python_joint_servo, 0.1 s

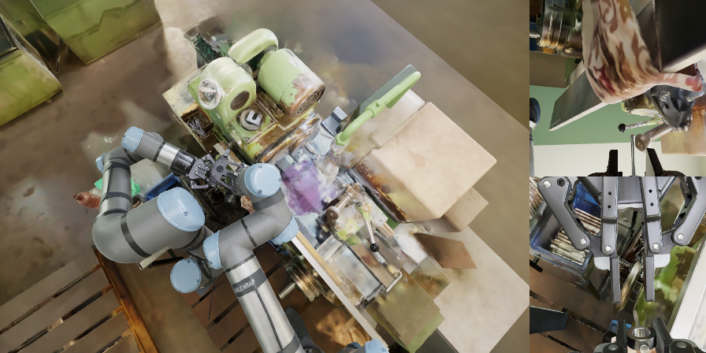R joints -22 -113 -65 -72 103 -37, 352 356 548, -8 40 -91, 96 27 3, 22. L joints -21 -107 -106 -298 -56 164, 339 395 527, 26 -87 -41, 96 27 3, 23. Camera 276 148 1338, 20 17 -97, 62 -78 0
right.servo_j([-0.392, -1.967, -1.141, -1.249, 1.800, -0.639])
right.gripper.move(0.022)
left.servo_j([-0.365, -1.863, -1.843, -5.205, -0.983, 2.870])
left.gripper.move(0.023)

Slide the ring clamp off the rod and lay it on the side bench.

right.gripper.move(0.000)
left.gripper.move(0.016)
